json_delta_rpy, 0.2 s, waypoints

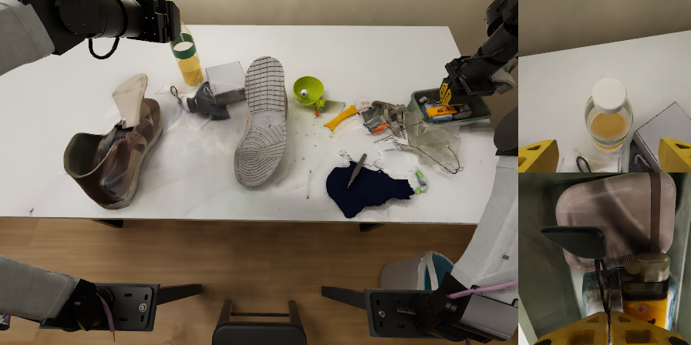R 471 -452 43, -3 1 -100, -99 -11 2, 1. L 509 209 221, 79 -15 -59, -18 -98 1, 58. Camera 57 2 542, 39 1 -92, 2 -100 -1

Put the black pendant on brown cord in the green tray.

{"right": {"position": {"x": 2.9, "y": 1.9, "z": -4.3}, "rotation": {"roll": 0.2, "pitch": -0.7, "yaw": 0.5}, "grip": 0.00}, "left": {"position": {"x": -0.1, "y": -0.2, "z": 0.3}, "rotation": {"roll": 0.0, "pitch": 0.0, "yaw": -0.1}, "grip": 0.62}}
